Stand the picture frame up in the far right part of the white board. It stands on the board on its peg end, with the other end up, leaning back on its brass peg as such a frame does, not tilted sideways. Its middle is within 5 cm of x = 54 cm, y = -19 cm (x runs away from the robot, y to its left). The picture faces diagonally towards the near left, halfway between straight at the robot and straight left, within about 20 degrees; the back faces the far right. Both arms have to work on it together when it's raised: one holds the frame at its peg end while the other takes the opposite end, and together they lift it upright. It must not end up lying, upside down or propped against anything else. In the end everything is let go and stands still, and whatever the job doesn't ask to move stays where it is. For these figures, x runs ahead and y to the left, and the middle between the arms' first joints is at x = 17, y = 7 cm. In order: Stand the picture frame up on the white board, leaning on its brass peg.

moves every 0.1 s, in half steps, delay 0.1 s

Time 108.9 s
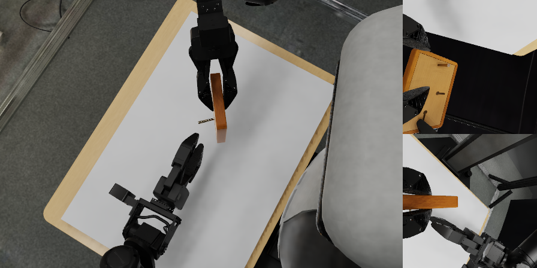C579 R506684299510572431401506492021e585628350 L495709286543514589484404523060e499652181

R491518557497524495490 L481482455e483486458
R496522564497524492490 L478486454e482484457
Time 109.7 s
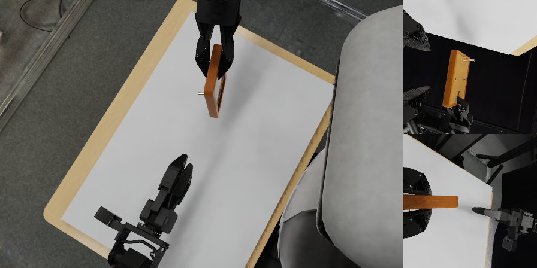C579 R503692321490568427404514526021e590624353 L490705275543513589484404522060e495649172

R498522543497524492490 Le489492491
R494526551495532493490 L502506496
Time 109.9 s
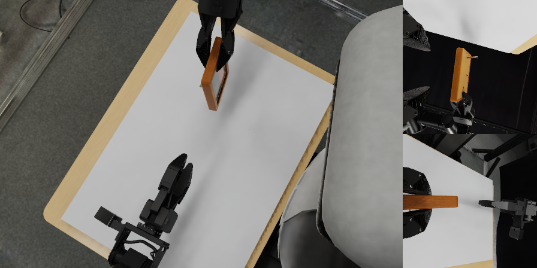C579 R502693324487567427407517532021e591624352 L490705275543513589484404522060e495648171

R498536563495536489490
R497536558495536489490 L498496504
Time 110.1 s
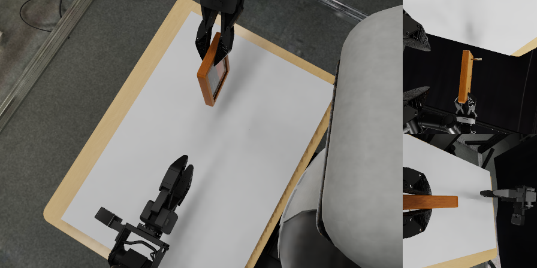C579 R502697330480566428412521544021e592625352 L490706274544514589484404523060e494648171

R494534551494536492490 L500496503
R498534546493536490490
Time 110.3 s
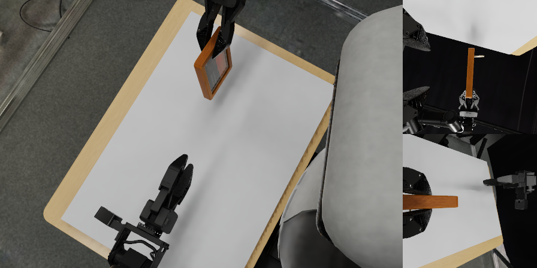C579 R501700336472566430419524554021e593625352 L490705275543513589484404522060e494648171

R497536541493536490490
R496534537493536490490
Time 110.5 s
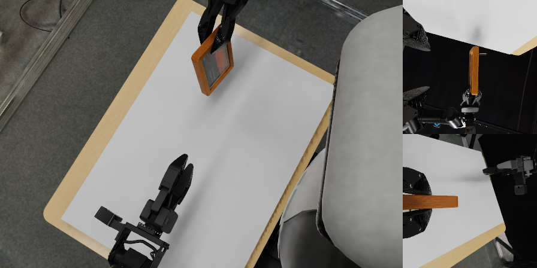C579 R500703340465565432428528564021e594626351 L490705275543513589484404522060e494648171

R497534531493536490490 Le490492492
R498536528496536491490 Le490492492
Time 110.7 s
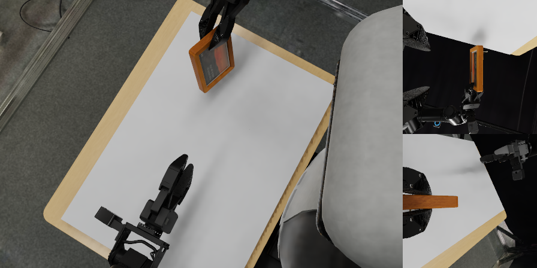C579 R500707344459565436438532572021e595627350 L490705275543513589483404522060e494647171

R501536522494536492490 L502504496
R501534516493534490490
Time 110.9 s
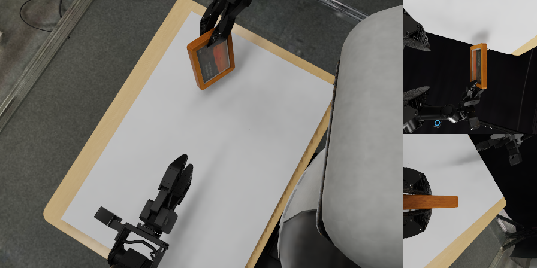C579 R499710347453565441449535579021e597628349 L490705275544514589484404523060e493647170

R501522509495520493490
R499518506497518495490
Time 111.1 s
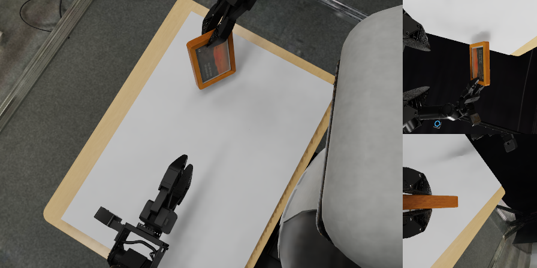C579 R500713348450566444457537582021e598628348 L490705275544514589484404523060e493647170

R497520507497524495490
R502522503495522493490
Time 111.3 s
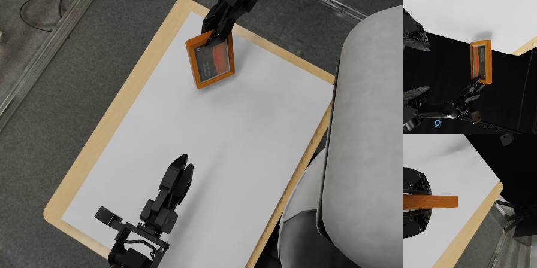C579 R499715349446566448465539585021e599629347 L490705275544513589484404522060e493647170

R502518499495516496490
R500514500498514497490e507516483
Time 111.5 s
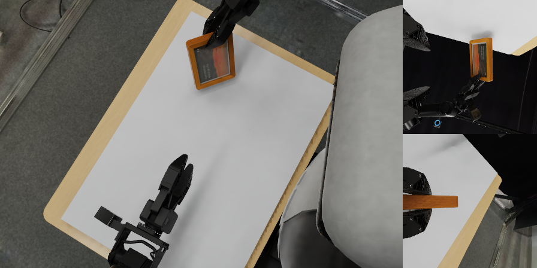C579 R499717349444566450470541586021e600630345 L490705275543513589484404522060e493647170

R503516500498514497490
R500514500499508498490
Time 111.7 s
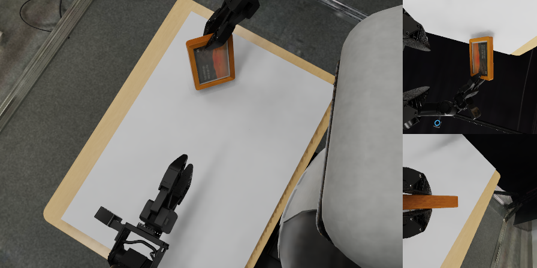C579 R499719349443566452475541588021e600632344 L490705275543513589484404522060e493647170

R500514500
R500512500
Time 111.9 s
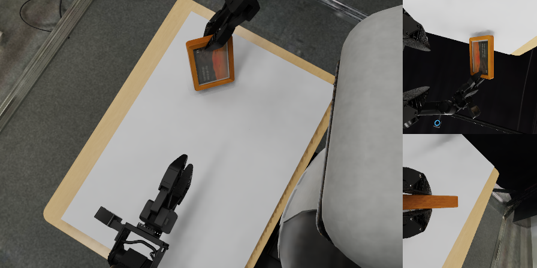C579 R499720349442567453477542588021e600633343 L490705275543513589484404522060e493647170

R500504500
hold
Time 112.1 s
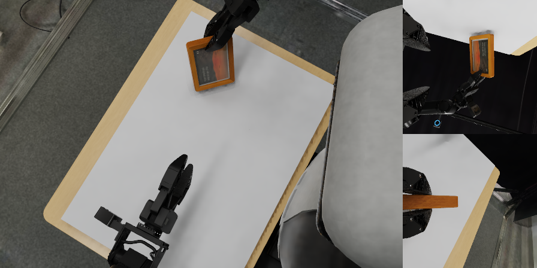C579 R499721349442567453477542588021e600633343 L490705275543513589484404522060e493647170

hold
hold
R500500500500500500535
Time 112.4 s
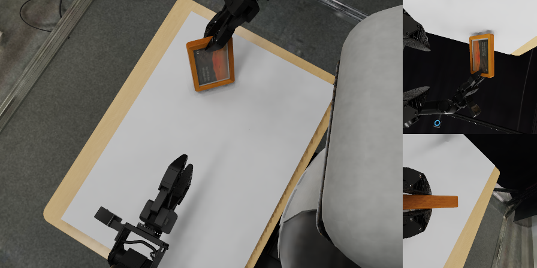C579 R499721349442567453477542588021e600633343 L490705275543513589484404522060e493647170

R498500501500500500535
R498500501500500500531
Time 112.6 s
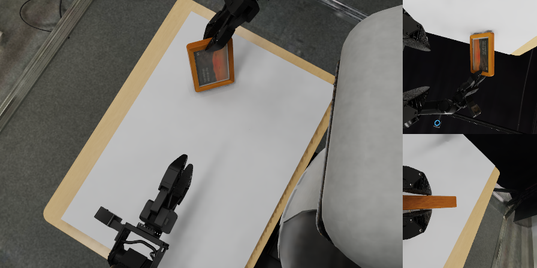C579 R499721349442566453477542588041e600633343 L490705275543513589484404522060e493647170

R501502502500500500514
hold
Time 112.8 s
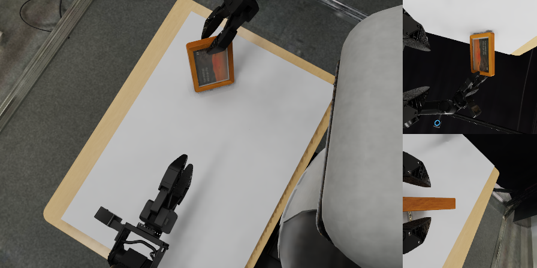C579 R499720349442566453476542588054e600633343 L490705275543513589484404522060e493647170

hold
hold
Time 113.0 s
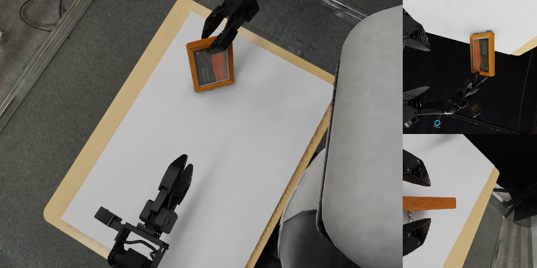C579 R499721349442566453477542588054e600633343 L490705275543513589484404522060e493647170

hold
R509490506500500500510
R518478512500500500510
R530460525500500500508
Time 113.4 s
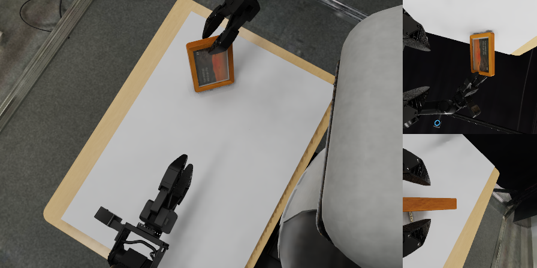C579 R501719350442566453476542588061e602631344 L490705275543513589484404522060e493647170

R537450532
R541446537
